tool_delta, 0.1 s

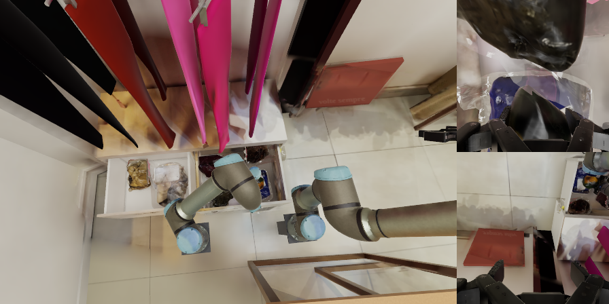R 660 661 294, -4 88 48, -99 2 -14, 88. L 152 1570 295, 0 100 0, -2 0 100, 73. Camera 1764, 0 95 32, 100 0 0

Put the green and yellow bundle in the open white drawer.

L500500502500500500487
